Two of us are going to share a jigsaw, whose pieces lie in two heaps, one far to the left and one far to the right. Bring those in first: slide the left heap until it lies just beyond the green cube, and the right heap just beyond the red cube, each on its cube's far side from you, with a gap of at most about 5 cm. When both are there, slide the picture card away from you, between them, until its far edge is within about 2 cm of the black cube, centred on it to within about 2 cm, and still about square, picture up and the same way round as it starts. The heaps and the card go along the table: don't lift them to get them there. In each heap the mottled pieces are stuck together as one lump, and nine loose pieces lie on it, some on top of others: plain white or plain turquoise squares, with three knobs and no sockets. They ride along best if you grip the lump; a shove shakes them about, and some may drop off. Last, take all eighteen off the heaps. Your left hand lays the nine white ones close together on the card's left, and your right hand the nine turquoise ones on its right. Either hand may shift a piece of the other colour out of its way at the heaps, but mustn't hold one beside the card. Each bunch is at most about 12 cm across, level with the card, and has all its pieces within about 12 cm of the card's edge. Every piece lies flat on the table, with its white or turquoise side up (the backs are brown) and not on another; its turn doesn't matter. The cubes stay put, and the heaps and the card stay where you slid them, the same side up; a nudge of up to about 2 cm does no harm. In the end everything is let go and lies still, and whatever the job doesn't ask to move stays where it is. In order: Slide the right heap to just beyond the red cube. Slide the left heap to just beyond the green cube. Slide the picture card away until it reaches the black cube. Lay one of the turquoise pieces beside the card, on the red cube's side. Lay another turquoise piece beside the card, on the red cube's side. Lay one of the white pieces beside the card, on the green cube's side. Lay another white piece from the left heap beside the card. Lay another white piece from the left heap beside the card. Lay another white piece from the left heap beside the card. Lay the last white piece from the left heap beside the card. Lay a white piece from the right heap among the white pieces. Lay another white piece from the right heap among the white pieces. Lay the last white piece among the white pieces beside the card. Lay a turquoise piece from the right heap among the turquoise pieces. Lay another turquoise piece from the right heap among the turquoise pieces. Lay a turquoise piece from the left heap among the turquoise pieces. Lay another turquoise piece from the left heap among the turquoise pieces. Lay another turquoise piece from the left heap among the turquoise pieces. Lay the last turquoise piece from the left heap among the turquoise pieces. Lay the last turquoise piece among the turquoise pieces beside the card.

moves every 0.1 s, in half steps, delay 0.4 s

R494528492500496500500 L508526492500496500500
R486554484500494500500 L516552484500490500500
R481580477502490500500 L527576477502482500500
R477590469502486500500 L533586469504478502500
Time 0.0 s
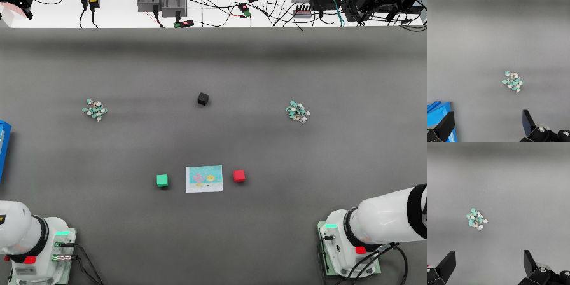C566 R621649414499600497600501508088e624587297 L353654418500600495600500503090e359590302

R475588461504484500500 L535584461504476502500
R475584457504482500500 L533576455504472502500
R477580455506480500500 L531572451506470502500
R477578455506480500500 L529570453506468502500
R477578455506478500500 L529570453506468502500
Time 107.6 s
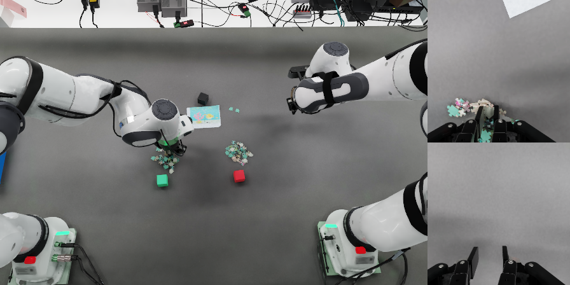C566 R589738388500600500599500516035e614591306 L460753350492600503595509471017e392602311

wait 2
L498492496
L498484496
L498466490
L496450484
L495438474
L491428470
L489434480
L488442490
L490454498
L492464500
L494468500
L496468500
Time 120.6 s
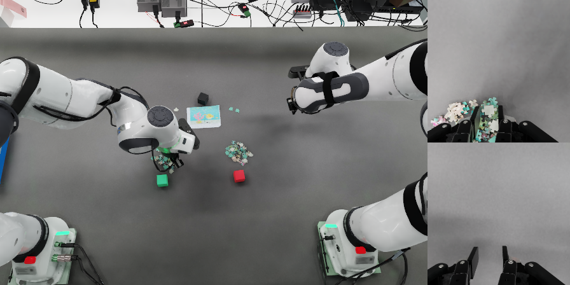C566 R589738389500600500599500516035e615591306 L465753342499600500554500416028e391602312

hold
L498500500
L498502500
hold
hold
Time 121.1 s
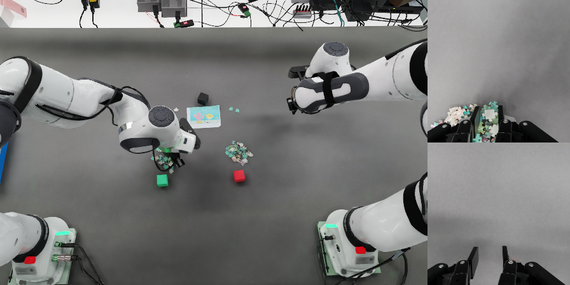C566 R589738389500600500599500516035e615591306 L466754343499600500554501416028e391603313

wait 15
L500500500500500500492
L500500500500500500492
L500500500500500500492
L498502496
L498502496
L498502496
L498502496
L498502496
L498502496
L498502496
L498494496
L498486496
L492468494
L486450490
L478438485
L468428481
L466432489
L468442497504504502500
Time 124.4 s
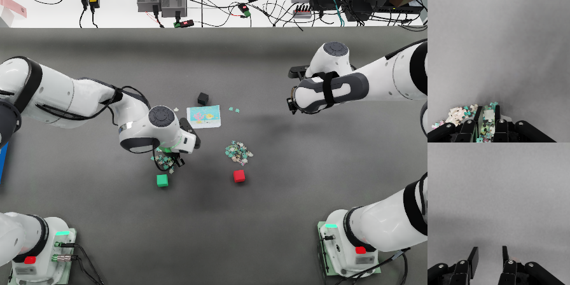C566 R589738389500600500599500516035e615591306 L466754343500600500554501416020e391603313

L474452499504504504500
L480460499502504502500
L484464500
L486466502
L486466506
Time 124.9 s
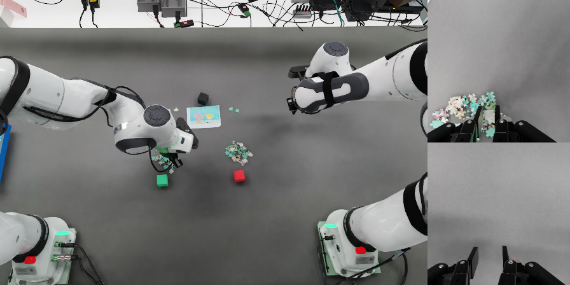C566 R589738389500600500599500516035e615591306 L465749341501600500555500417020e388600310

L490472506
L494480504
L498492502
hold
L504506500
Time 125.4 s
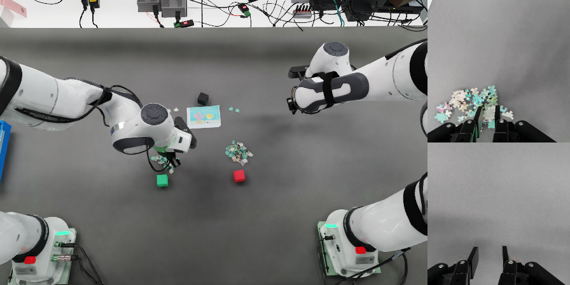C566 R589738389500600500599500516035e615591306 L463746340500600500554500416020e387598308

L506508500
L506506500
L506506500
L506506500
L506506500
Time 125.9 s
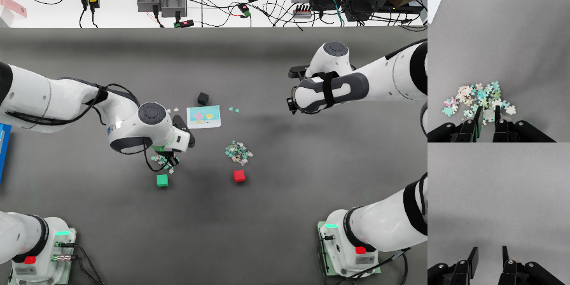C566 R589738389500600500599500516035e615591306 L462744340500600501554501416020e385596305

L506506500
L506506500
L499506530498502500500
L492506560498504500500
L492506564
L488506578498506500500
L488508584498510500500
L488508586498512500500
L487508594498514500500
L487508596500514502500
L487508594500514502500
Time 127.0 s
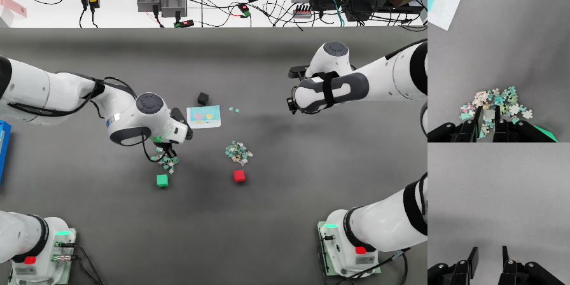C566 R589738389500600500599500516035e615591306 L459744351500600501550501414020e384598309

L487508596500514502500
L487510598500516502500
L487510598500516502500
L485512600500512502500
L485516602500510502500
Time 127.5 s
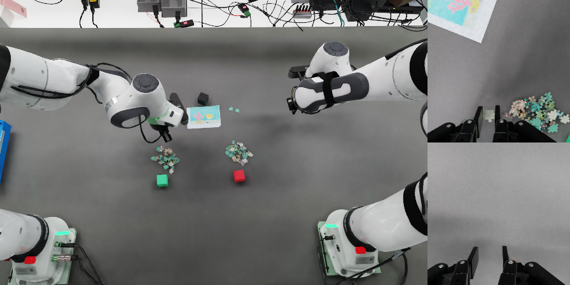C566 R589738389500600500599500516035e615591306 L455745367500600500543500410020e382602316

L485516598502508502500
L487522596
L488528592
L492532568
L497532544
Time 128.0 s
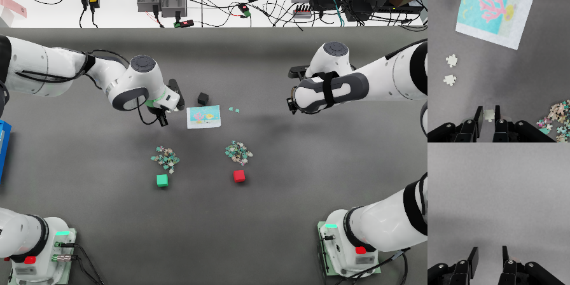C566 R589738389500600500599500516035e615591306 L451746384501600499536499407020e380607323

L501526524
L502520514
L502512514
L502508516
L502506516
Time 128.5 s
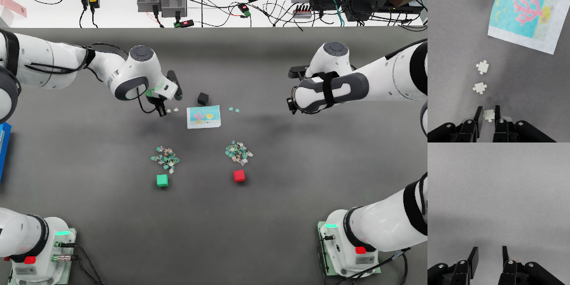C566 R589738389500600500599500516035e615591306 L450751394501600498536498407020e379613329

L502506516
L502506516
L502506516
L502506516
L502506516
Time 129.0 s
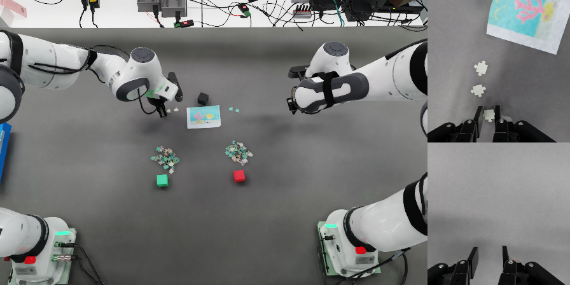C566 R589738389500600500599500516035e615591306 L450753393501600498535497406020e380615330

L504506512504500502510
L504504508502498502510
L502502504502496500509
hold
hold
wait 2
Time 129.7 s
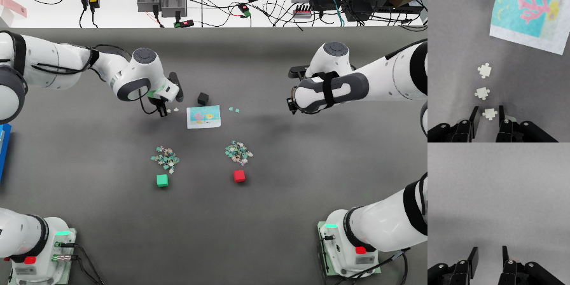C566 R589738389500600500599500516035e615591306 L450754395500600500534500406030e380616331

hold
hold
hold
L505480480
L507462462
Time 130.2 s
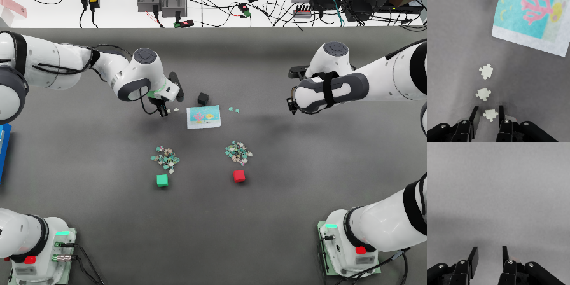C566 R589738389500600500599500516035e615591306 L450754396500600500535500406030e381616331

L514456432500504504500
L514452408502508508500
L509454400502508510500
L503460392504510512495
L497464392504512514495
L495470398504512514495
L495474398504512516500
L495478398506512518500
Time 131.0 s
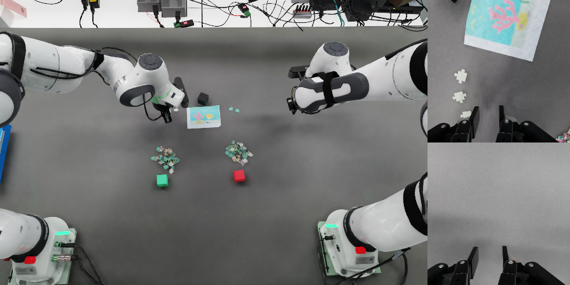C566 R589738389500600500599500516035e615591306 L456750384499600500532501405030e383611326

L493480402504512518500
L493482400504512518500
L493482402504512518500
L490484408504512516500
L490486414504510514500
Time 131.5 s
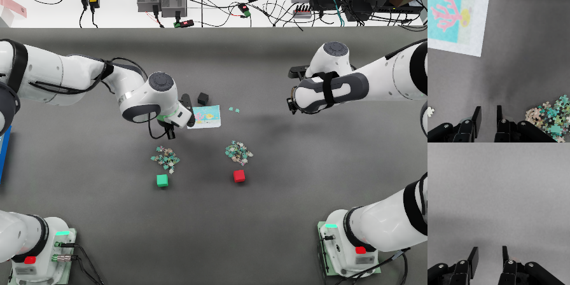C566 R589738389500600500599500516035e615591306 L460748368492600503525504403025e387606319

L488486424504508512500
L486488436504506512500
L483486448504506510500
L481486457504504510500
L481488465504502508500
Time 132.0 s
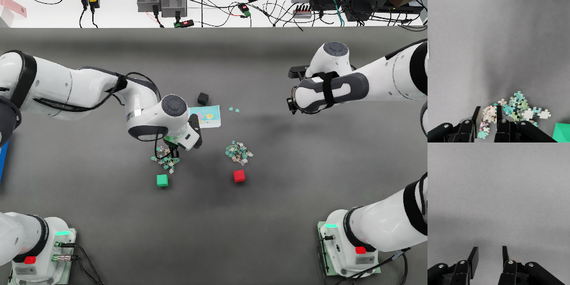C566 R589738389500600500599500516035e615591306 L464749350485599504517507402025e391604313

L479488471504502506500
L479490475504502506500
L479490477
L481492477
L483492476
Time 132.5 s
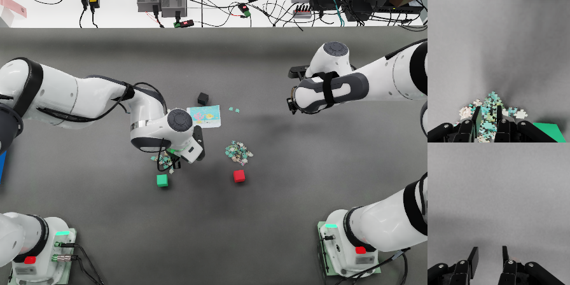C566 R589738389500600500599500516035e615591306 L465750342483598505515508401025e394603311

L484490482
L484488486
L484488492
L484486494
L484486494
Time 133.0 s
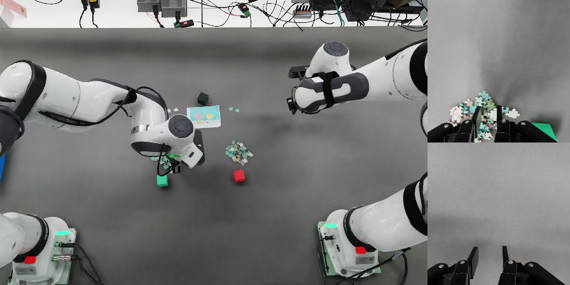C566 R589738389500600500599500516035e615591306 L464751339482598506514508401025e394603310

L484486494
L484486496
L488488496
L492490498
L496494498
hold
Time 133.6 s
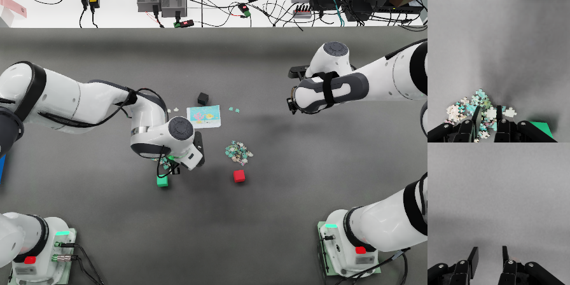C566 R589738389500600500599500516035e615591306 L463751338481598506514509401025e394603310

hold
L502504500
L502504500
L502504500
L502504500
